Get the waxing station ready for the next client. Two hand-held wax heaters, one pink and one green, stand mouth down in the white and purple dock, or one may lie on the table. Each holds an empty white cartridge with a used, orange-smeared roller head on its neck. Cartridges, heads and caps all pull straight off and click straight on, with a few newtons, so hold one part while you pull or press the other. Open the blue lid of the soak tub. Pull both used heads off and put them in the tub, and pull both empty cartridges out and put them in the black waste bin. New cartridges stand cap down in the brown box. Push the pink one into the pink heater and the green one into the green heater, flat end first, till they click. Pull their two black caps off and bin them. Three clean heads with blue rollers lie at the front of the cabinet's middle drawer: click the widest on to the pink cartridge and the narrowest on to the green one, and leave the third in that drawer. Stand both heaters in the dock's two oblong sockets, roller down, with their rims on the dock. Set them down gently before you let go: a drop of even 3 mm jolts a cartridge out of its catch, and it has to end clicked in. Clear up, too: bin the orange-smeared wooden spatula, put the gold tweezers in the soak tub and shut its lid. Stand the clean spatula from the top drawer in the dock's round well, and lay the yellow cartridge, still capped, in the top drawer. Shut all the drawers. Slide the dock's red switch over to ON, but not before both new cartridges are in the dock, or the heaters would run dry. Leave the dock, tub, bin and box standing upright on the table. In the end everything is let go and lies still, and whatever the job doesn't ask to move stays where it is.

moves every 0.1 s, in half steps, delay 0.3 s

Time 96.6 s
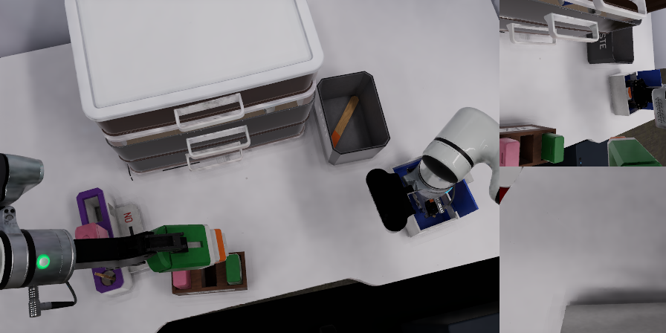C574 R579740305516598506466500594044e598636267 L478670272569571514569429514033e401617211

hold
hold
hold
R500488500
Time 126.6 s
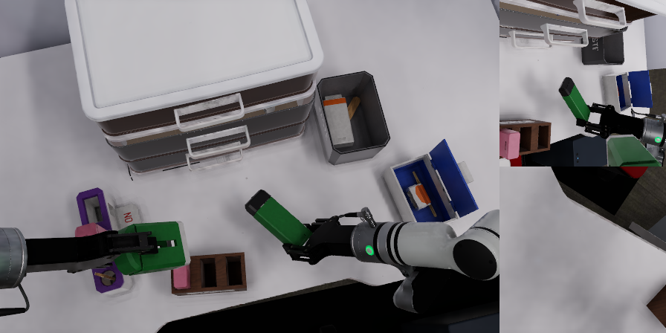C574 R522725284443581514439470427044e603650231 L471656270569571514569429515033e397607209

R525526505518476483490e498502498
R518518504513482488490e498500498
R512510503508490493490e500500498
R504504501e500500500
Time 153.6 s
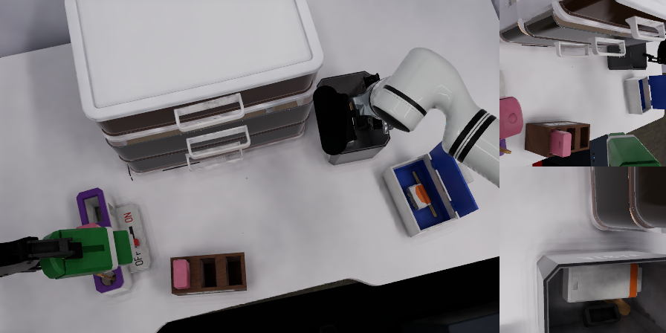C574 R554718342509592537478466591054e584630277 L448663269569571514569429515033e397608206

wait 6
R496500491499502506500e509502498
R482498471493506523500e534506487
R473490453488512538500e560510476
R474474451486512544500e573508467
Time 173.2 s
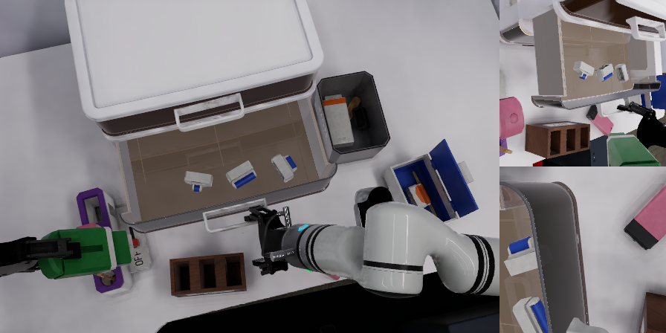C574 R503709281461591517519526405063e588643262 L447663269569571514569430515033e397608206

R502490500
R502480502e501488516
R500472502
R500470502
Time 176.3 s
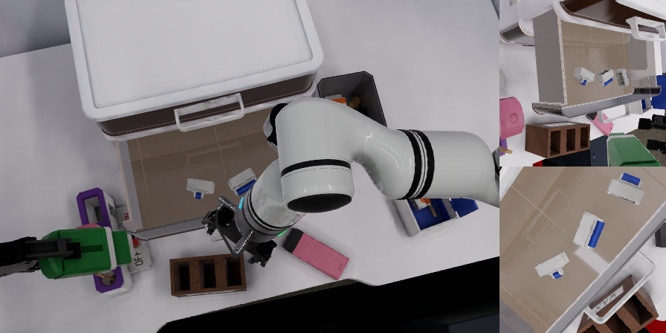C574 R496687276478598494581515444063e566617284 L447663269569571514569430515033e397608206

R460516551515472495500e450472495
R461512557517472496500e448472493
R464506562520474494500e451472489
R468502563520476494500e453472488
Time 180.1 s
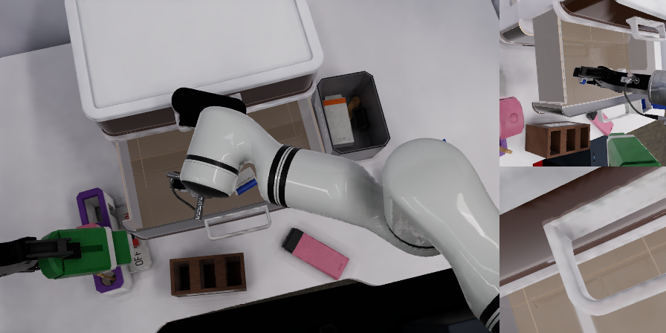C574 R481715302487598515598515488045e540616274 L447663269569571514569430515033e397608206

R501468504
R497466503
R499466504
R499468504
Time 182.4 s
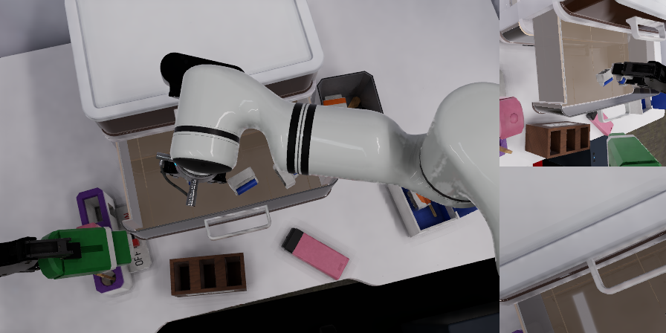C574 R481692302487598514598515488045e544601281 L447663269569571514569430515033e397608206

R497500487495476503490e511510504
R496500483495470503490e513512505
R496498483493468505490e515514505
R494496482494466507490e517514506
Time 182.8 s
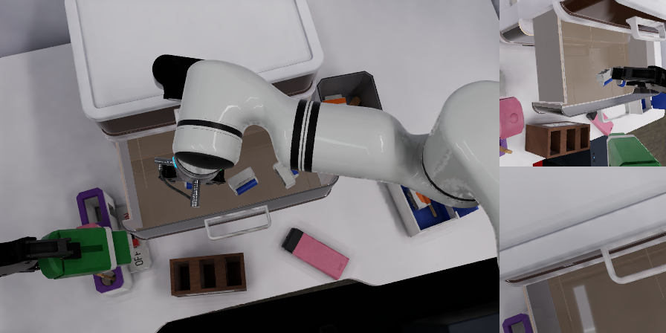C574 R480691300485598511599516500045e545602282 L447663269569571514569430515033e397608206

R495498485494464509490e519516506
R493494484496460509490e520516504
R495492487497462512490e520516504
R494490489499462512490e522518505
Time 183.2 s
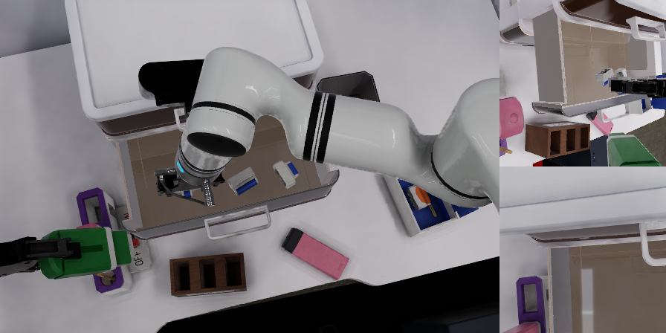C574 R478691296479598503595520525045e548605283 L447663269569571514569430515033e397608206

R494490490501464515490e520516504
R493490492501464515490e520516502
R495486495501466515490e518516502
R497488497503472513490e516514501
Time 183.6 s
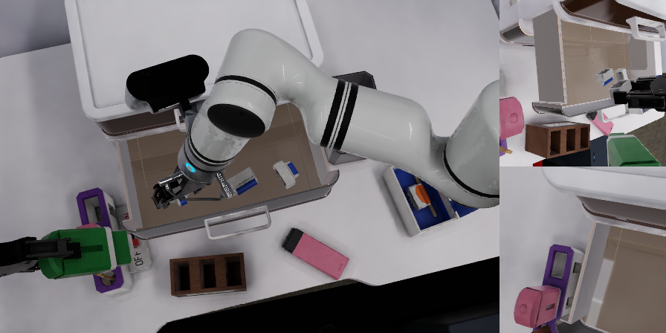C574 R476689293471595494581528552044e552608283 L447663269569571514569430515033e397608206

R498490498503474513490e516512501
R498490500504476511490e514510501
R500492502504482509490e510508500
R500494502503488507490e510508500
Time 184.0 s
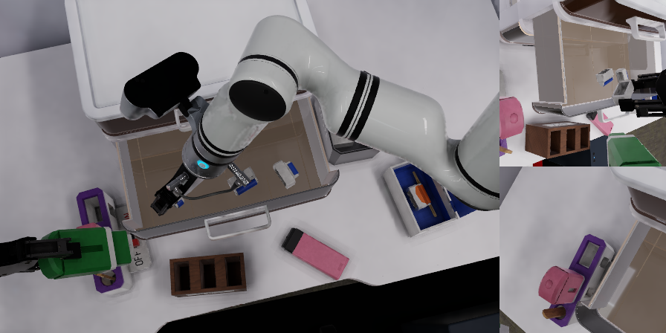C574 R474686292463592488562534571044e555611284 L447663269569571514569430515033e397608206

R502498500501494504490e506506499
R502500500e504502501
hold
hold
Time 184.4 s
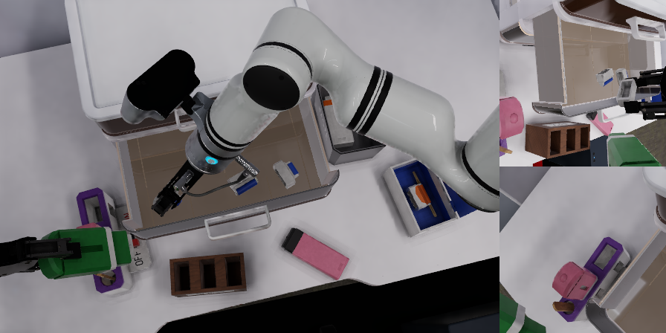C574 R474684292459590485551536579044e557612284 L447663269569571514569430515033e397608206

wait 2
R500500500500498500490e500500500
R499504496501492504490e504506499
R496506489502486509490e509512498
R494508480502482511490e513516497
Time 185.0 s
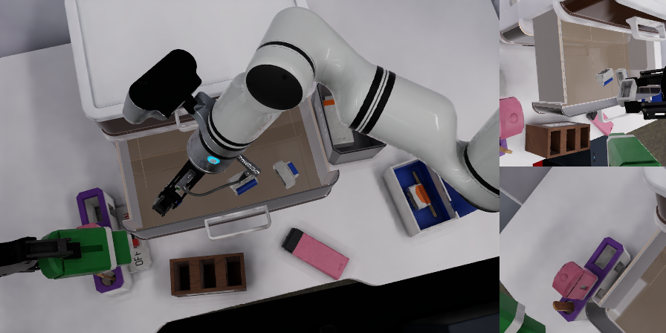C574 R474684292459590485550536579044e558613284 L447663269569571514569430515033e397608206

R493510476503476515490e515520497
R491510474504472517490e518524494
R490510471506472520490e520528492
R486506468507470524490e524530491
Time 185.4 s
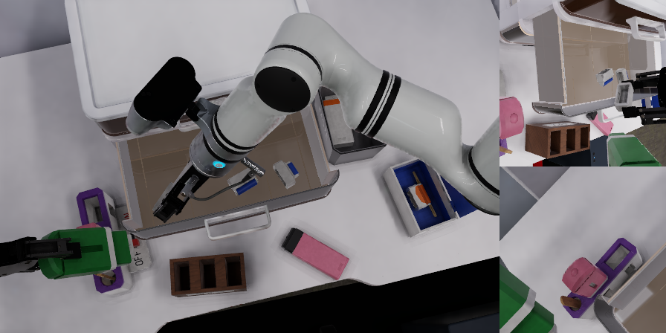C574 R473685289455587482537537585044e560615284 L447663269569571514569430515033e397608206

R488506469509470526490e525532489
R490504471511470527490e525532487
R490502471511472527490e525530487
R487498473513476527490e523530487
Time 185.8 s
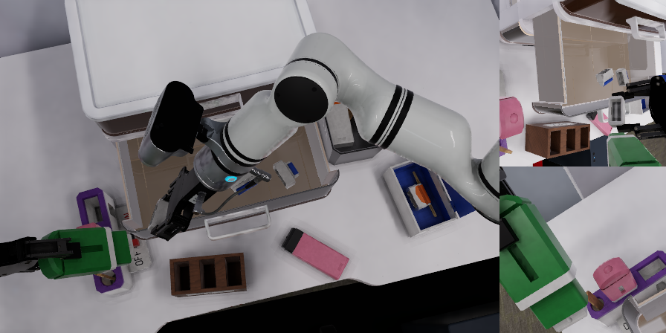C574 R471686284446581476511534593044e564621282 L447663269569571514569430515033e397608206

R489496475513478527490e524528485
R491494478513478525490e522526484
R491494484513482523490e517522485
R491492486512486521490e517520485
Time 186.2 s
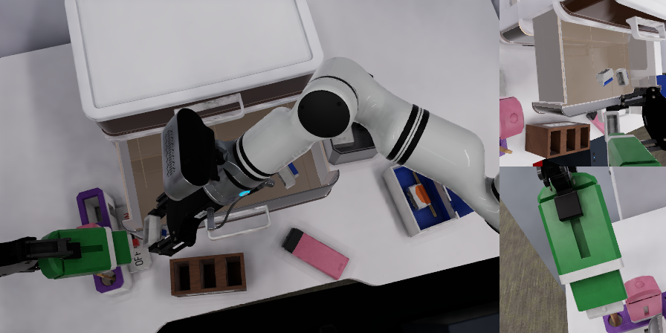C574 R468686278436571472484524596044e569627280 L447663269569571514569430515033e397608206

R494494489509490516490e515516489
R496496491506494511490e510512490
R497498495503496507490e506508493
R497498495e503504497
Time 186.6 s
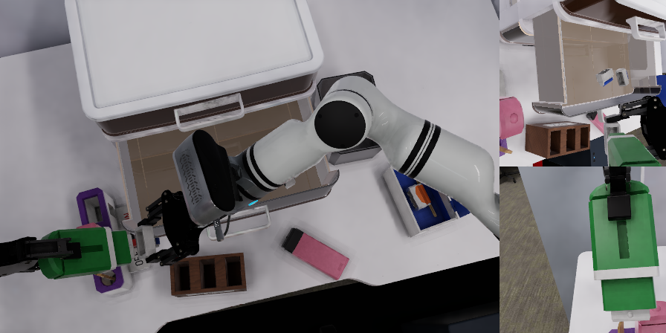C574 R467685276429564470470511595044e573631277 L447663269569571514569430515033e397608206

R498500498
hold
hold
hold
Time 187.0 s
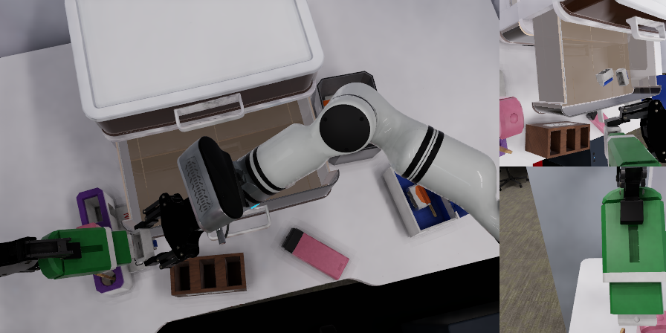C574 R466684275427561469466506594044e574632276 L447663269569571514569430515033e397608206

R496494499
R490486498498500498490
R488484497
R488486497
R490488498
R490488498
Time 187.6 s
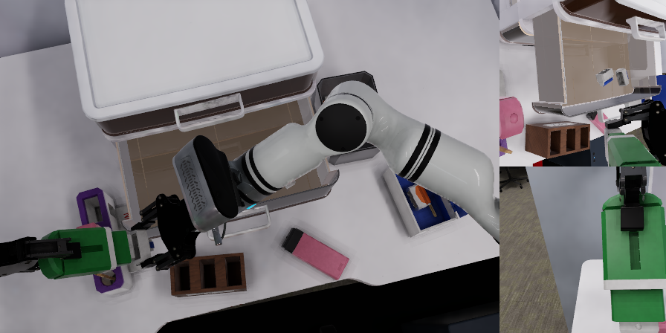C574 R465683274427561469466508594044e573631277 L447663269569571514569430515033e397608206

R490488500
R488486497
R490490498
R496494499
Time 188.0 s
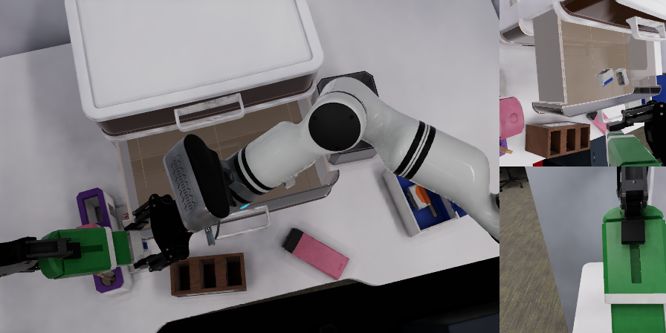C574 R463681273428562469466508594044e571630277 L447663269569571514569430515033e397608206

R496494499
R496494499
R496494499
R496494499
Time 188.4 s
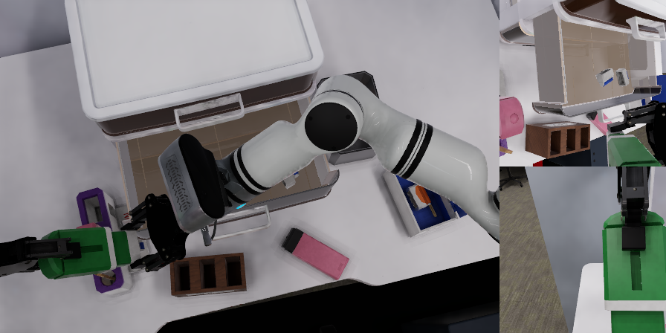C574 R463680273428562469466508594044e570630278 L447663269569571514569430515033e397608206

R496496499
R496496499
R496496499
R496496499
R498498500
R498498500
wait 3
R498498500500500502515
R498498500500500502515
R498498500500500500512
R512514503
R510512502
R505508503
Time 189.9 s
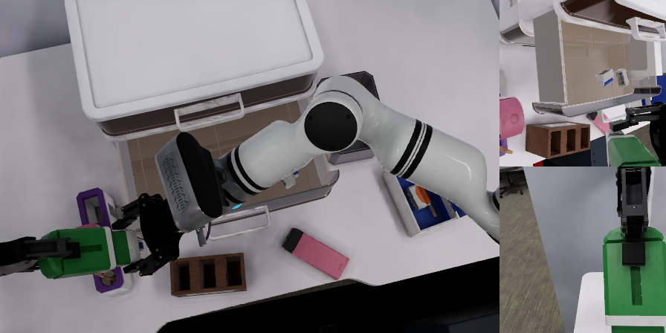C574 R461678273426560469466507594056e570630278 L447663269569571514569430515033e397608206

R503506503
R511496504
R519486508
R522482511
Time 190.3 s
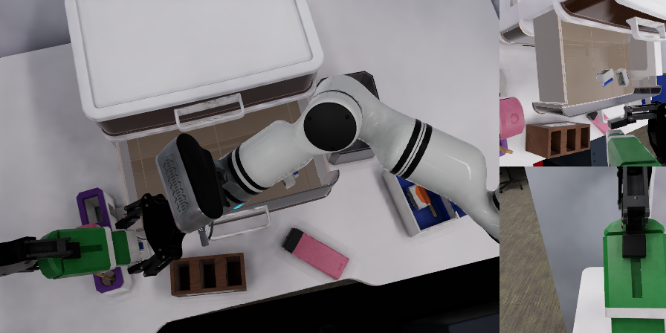C574 R462679273427561469466507594057e571629278 L447663269569571514569430515033e397608206

R518484510
R519484508
R521482507
R523480509
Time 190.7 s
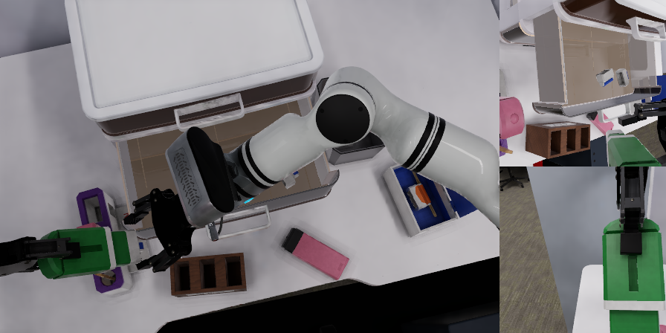C574 R465677274428562469466507594057e573628279 L447663269569571514569430515033e397608206

R517486508
R507494504
hold
hold
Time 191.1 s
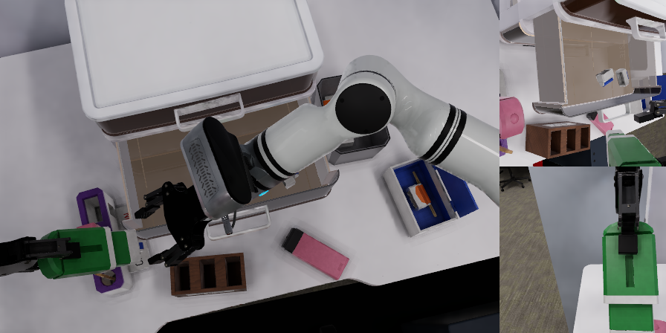C574 R469673276428562469466507594057e576627280 L447663269569571514569430515033e397608206

hold
L491510514501496506490e500498508
L470534553497490524490e502488537
L442552600497484544490e506474575
L420542632505480554490e514462589
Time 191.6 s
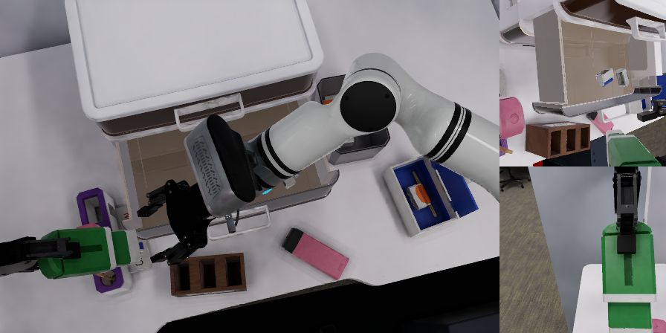C574 R470673276428562469466507594057e577627280 L447664269568571514570430515033e397608207

L418516632511482552490e516460579
L441498596512490537490e513470552
L474494544507496516490e506486522
L490498508
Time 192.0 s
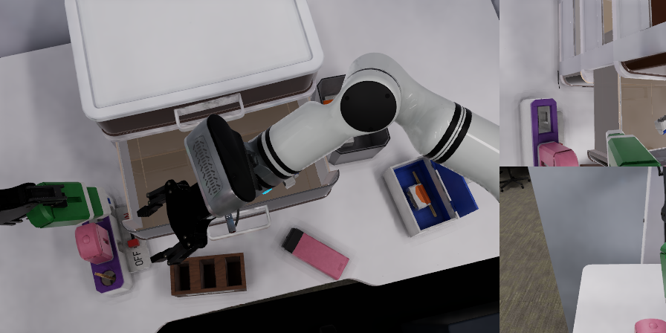C574 R470673276428562469466507594057e577627280 L435673289542588520585453526033e399604218

L494498501
L494498501
L494498501
L493498503
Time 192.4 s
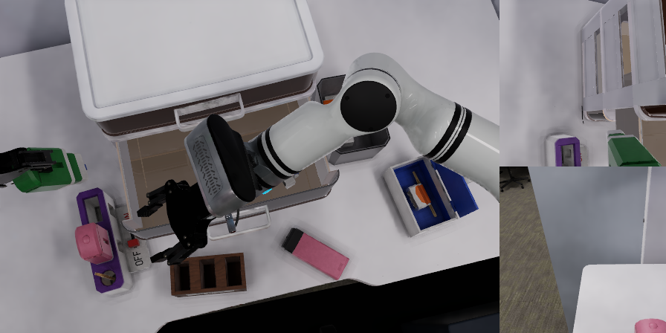C574 R470673276428562469466507594057e577627280 L430672298532591525589462527033e400601224

L496500501
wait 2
L504518499495500505490e507506514
L517560496481502512490e528522551
L535600489466504523490e558536592
L538608484461506537490e581538607
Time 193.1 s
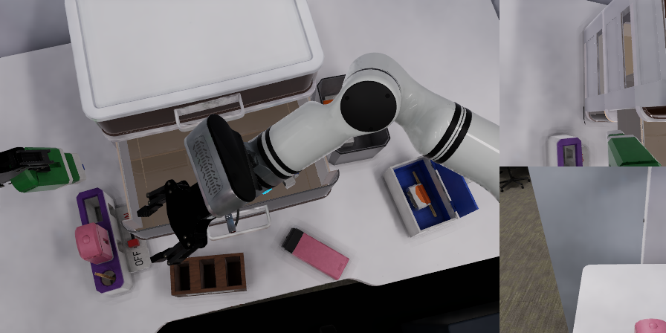C574 R470673276428562469466507594057e577627280 L430673298530592525589463528033e401601226

L528584486466510542490e590528597
L514548493481510533490e566516563
L506516499493506513490e529506525
L502504498
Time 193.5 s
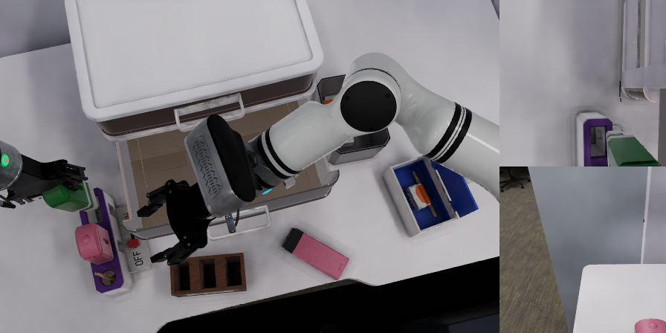C574 R470673276428562469466507594057e577627280 L434691295511599503594489532033e411606240

hold
hold
hold
R504500501 L500506500
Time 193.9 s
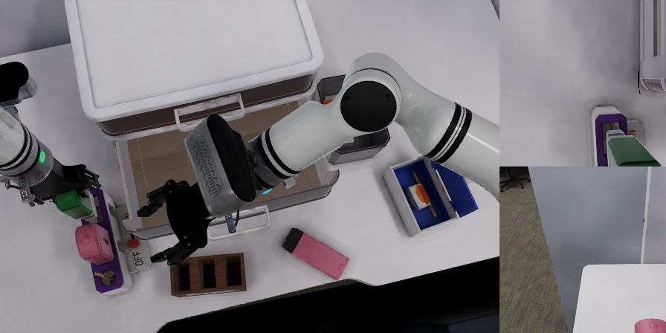C574 R470673276428562469466507594057e577627280 L435695295501600497596500529033e418608247

R510502500500502500500 L500512500
R512502501 L498516500
R512504501502502498500 L498518498
R512504501 L497516497
R512504503502502498500 L498514498
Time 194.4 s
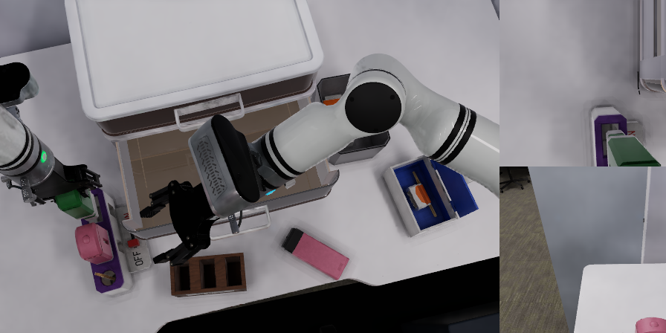C574 R471673276427561469466507594057e579627279 L435697295501600497596500529033e419609247

R514504503 L498514498
R512504501502502498500 L498514498
R512504503 L498514500
R512504503502502498500 L498514498
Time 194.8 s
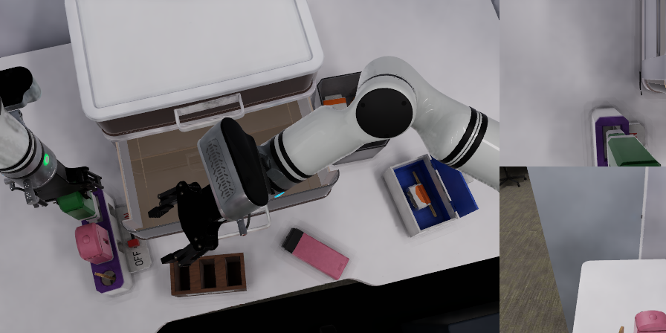C574 R473673276428562471468507594057e581627279 L435699295501600497596500529033e419610247

R514504501 L498512498
R512504501 L498512498
R512504503502502498500 L498518498
R512504501 L498524498
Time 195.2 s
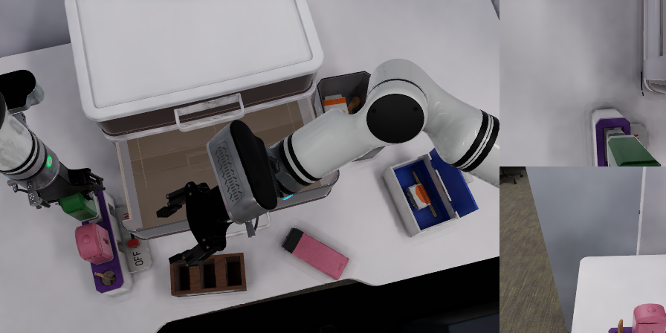C574 R476674276428563472469506595057e584627279 L435702295501600497596500529033e420611247

R512504501502502498500 L498524498
R514504503 L500524498
R512502503 L500524498
R512504501502502498500 L498524498
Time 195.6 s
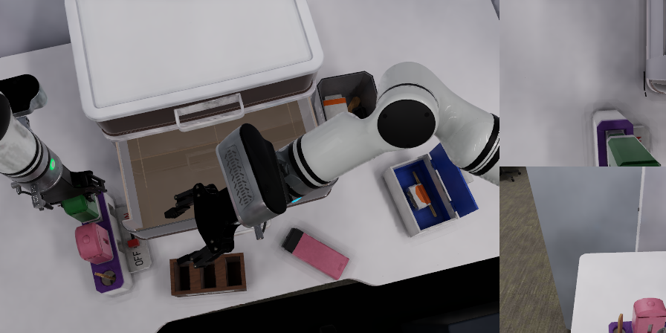C574 R478674276428564473470506595057e586628278 L435705295501600497596500529033e421613247

R513502499 L498524498
R512504501502502498500 L498524498
R514504503 L501518496
R512504501 L501514496
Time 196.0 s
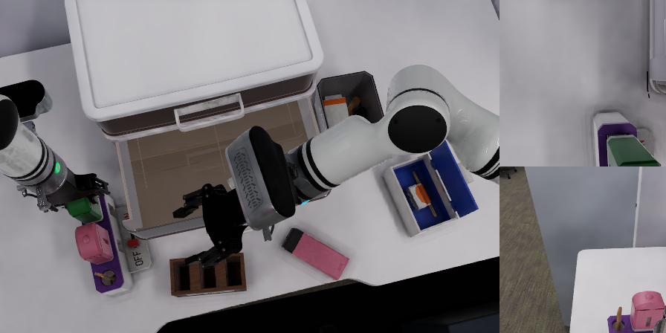C574 R481675276428565475471505596057e589628277 L435709295501600497596500529033e422615247

R512504503502502498500 L498512498
R512502501 L498512498
R508502502 L498508498
L498506498
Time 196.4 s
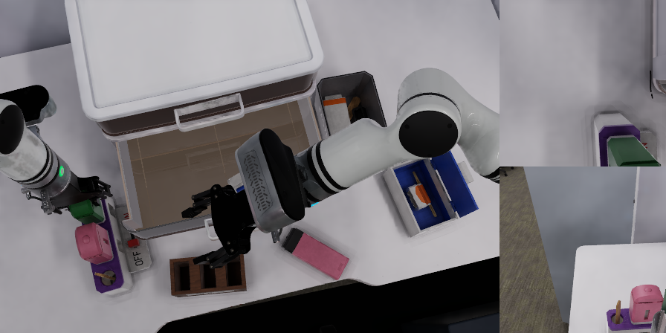C574 R484675276429566476472505596057e591628277 L435712295501600497596500529033e423616248

L498506498500500502514
L498506498500500502514
L498506498500502502511
L500504498
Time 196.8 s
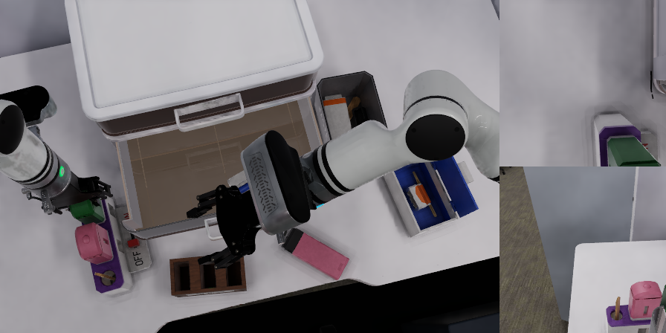C574 R485675276429566477473504596057e593627276 L435713295501600497596500529033e423617248

hold
hold
hold
R506502499500502500500 L498488500
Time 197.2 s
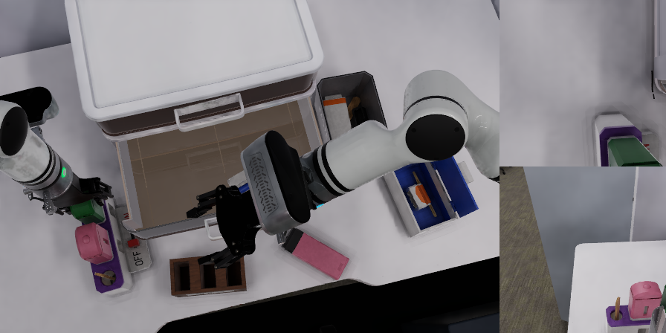C574 R485675276429566477473504596057e593627276 L435713295501600497596500529045e423617248

R510502500 L500476500
R515502499502502498500 L500468500
R515502499 L502468502
R515502499502502498500 L501466504
R514502501 L499466504
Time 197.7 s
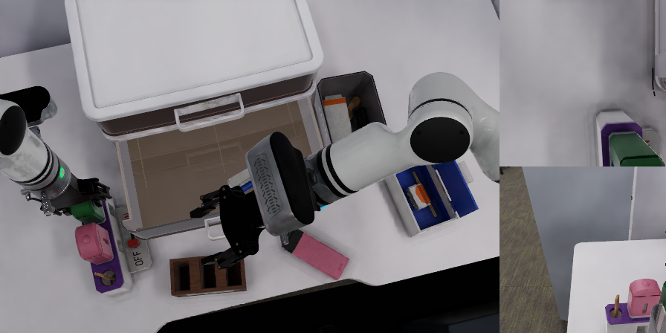C574 R486676276429567478474504596057e594628276 L435711294500600496596501529045e422616247

R512502501 L501466506
R510502500500502498500 L501474504
R511500498 L504478499
R513500499 L504482491
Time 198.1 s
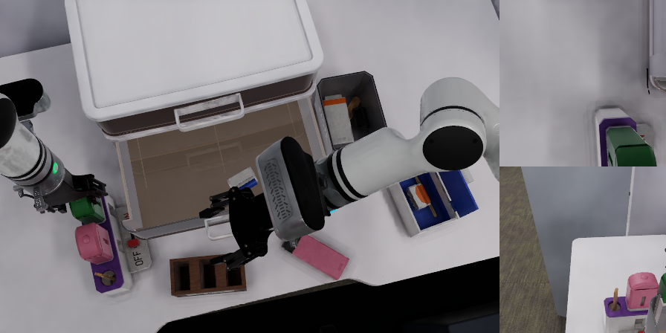C574 R489676276429568480475502597057e597627275 L435705294500600496596501529045e420613247

R514502501502502498500 L506490483502500498500
R513502499 L505498477
R512502501 L505500477502500500500
R512502501500502500500 L504500480
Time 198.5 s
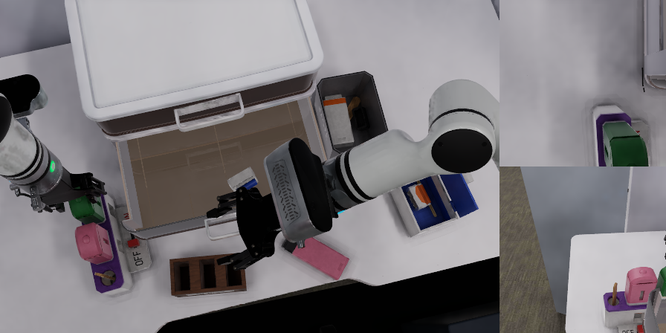C574 R492677276430568481476502597057e599627274 L436702293500600497596501529045e419611246

R510500500 L504500480
R508500500500502498500 L502500482502500502500
R506500501 L501500484
R506500499 L501500486
